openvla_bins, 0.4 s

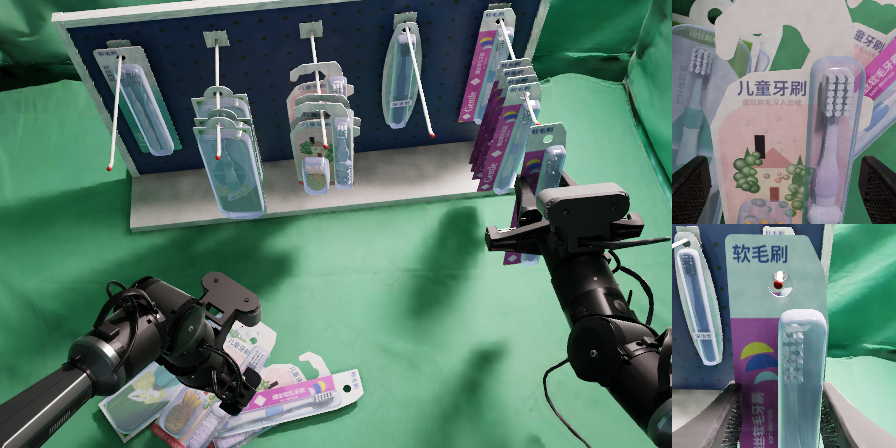R 232 -44 764, -10 -72 68, 99 -11 3, 40. L -147 190 845, 11 44 89, 82 46 -33, 83. Camera 908, -2 -49 -87

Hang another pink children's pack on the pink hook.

128 128 128 128 128 128 73 152 90 105 198 184 86 180
